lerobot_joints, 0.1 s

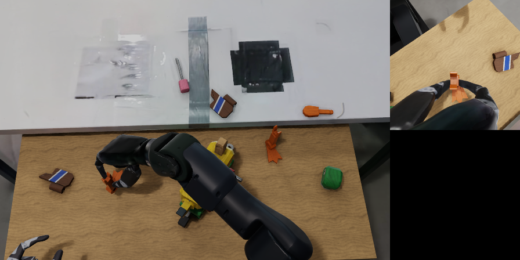R joints -53 6 41 32 -37 -5 42, 399 176 26, -39 26 -88, 55 84 0, 10, tips 0 107 168, 1 137 184, -13 98 116, -31 103 119, -51 105 116. L joints 35 26 -6 -25 -14 -12 22, 252 260 76, 74 -62 28, 64 77 -1, 33, tips 36 90 174, 37 140 185, 37 94 119, 53 96 115, 70 102 112. Camera 126 -17 905, 42 2 -91, 4 -100 0
{"right_j1.pos": -53.3, "right_j2.pos": 5.6, "right_j3.pos": 41.4, "right_j4.pos": 32.2, "right_j5.pos": -36.8, "right_j6.pos": -5.2, "right_j7.pos": 41.7, "right_grip.pos": 11, "right_thumb_x.pos": 0.2, "right_thumb_y.pos": 106.8, "right_thumb_z.pos": 167.6, "right_index_x.pos": 1.3, "right_index_y.pos": 137.1, "right_index_z.pos": 183.6, "right_middle_x.pos": -13.1, "right_middle_y.pos": 97.9, "right_middle_z.pos": 116.4, "right_ring_x.pos": -30.8, "right_ring_y.pos": 102.8, "right_ring_z.pos": 119.0, "right_little_x.pos": -51.4, "right_little_y.pos": 104.5, "right_little_z.pos": 115.5, "left_j1.pos": 34.5, "left_j2.pos": 26.0, "left_j3.pos": -6.0, "left_j4.pos": -25.4, "left_j5.pos": -14.4, "left_j6.pos": -11.9, "left_j7.pos": 22.4, "left_grip.pos": 38, "left_thumb_x.pos": 36.4, "left_thumb_y.pos": 89.9, "left_thumb_z.pos": 174.5, "left_index_x.pos": 37.4, "left_index_y.pos": 140.4, "left_index_z.pos": 184.5, "left_middle_x.pos": 37.2, "left_middle_y.pos": 94.0, "left_middle_z.pos": 118.8, "left_ring_x.pos": 53.3, "left_ring_y.pos": 96.2, "left_ring_z.pos": 114.9, "left_little_x.pos": 70.4, "left_little_y.pos": 102.2, "left_little_z.pos": 111.5}

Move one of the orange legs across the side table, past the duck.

{"right_j1.pos": -53.5, "right_j2.pos": 6.2, "right_j3.pos": 44.2, "right_j4.pos": 34.6, "right_j5.pos": -35.4, "right_j6.pos": -5.2, "right_j7.pos": 39.6, "right_grip.pos": 0, "right_thumb_x.pos": 0.2, "right_thumb_y.pos": 106.7, "right_thumb_z.pos": 167.6, "right_index_x.pos": 1.3, "right_index_y.pos": 137.2, "right_index_z.pos": 183.6, "right_middle_x.pos": -13.1, "right_middle_y.pos": 97.9, "right_middle_z.pos": 116.4, "right_ring_x.pos": -30.8, "right_ring_y.pos": 102.8, "right_ring_z.pos": 119.0, "right_little_x.pos": -51.4, "right_little_y.pos": 104.5, "right_little_z.pos": 115.5, "left_j1.pos": 34.6, "left_j2.pos": 25.0, "left_j3.pos": -5.1, "left_j4.pos": -26.1, "left_j5.pos": -14.4, "left_j6.pos": -10.9, "left_j7.pos": 21.9, "left_grip.pos": 45, "left_thumb_x.pos": 36.4, "left_thumb_y.pos": 90.8, "left_thumb_z.pos": 174.2, "left_index_x.pos": 37.4, "left_index_y.pos": 139.9, "left_index_z.pos": 184.5, "left_middle_x.pos": 37.2, "left_middle_y.pos": 94.0, "left_middle_z.pos": 118.8, "left_ring_x.pos": 53.3, "left_ring_y.pos": 96.3, "left_ring_z.pos": 114.8, "left_little_x.pos": 70.4, "left_little_y.pos": 102.2, "left_little_z.pos": 111.4}
